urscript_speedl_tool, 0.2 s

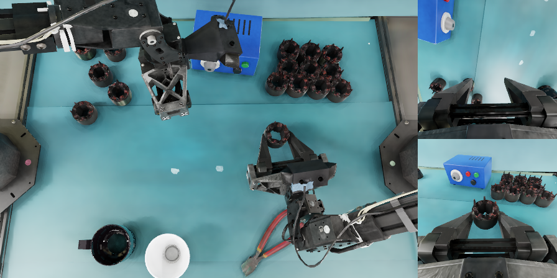R 140 614 179, -15 26 95, 99 1 15, 45. L -69 531 244, 3 100 1, 23 1 -97, 63. Camera 677, 0 96 28, 100 0 0

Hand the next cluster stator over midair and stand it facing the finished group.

speedl(in_tool([-0.008, 0.106, -0.002, -0.27, 0.00, 0.09]), a=5) # right
rq_move(177) # right
speedl(in_tool([-0.113, -0.081, 0.018, 0.00, -0.01, 0.16]), a=5) # left
rq_move(1) # left
